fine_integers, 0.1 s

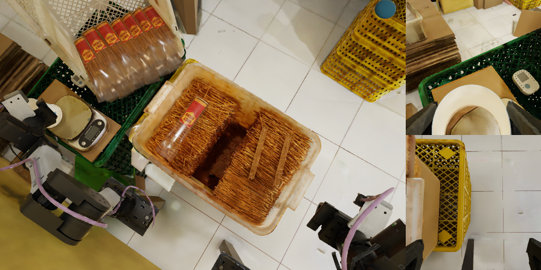R 277 -270 305, 49 1 -87, 0 -100 -1, 90. L 104 616 162, 42 78 -47, 88 -48 0, 57. Camera 151 14 925, 20 13 -97, 53 -85 -1
27741,-26974,30486,-30353,-47,-7868,8960,10447,61600,16155,-19923,-11824,-11922,5744

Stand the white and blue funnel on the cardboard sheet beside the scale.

27739,-26974,30489,-30353,-47,-7869,8960,11862,65296,15990,-19975,-12053,-11795,5604
